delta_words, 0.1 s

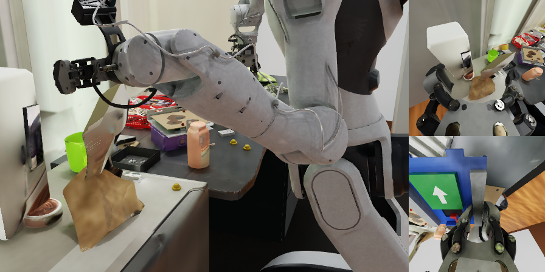R 156 405 1617, 3 100 -7, 96 -1 27, 23. L -221 188 843, -67 25 70, 72 1 69, 120. Camera 543, 0 35 94, 100 1 0

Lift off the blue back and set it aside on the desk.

R right 22 down 11 away 27 tipaway 1 cw 1 tipleft 1 close 23
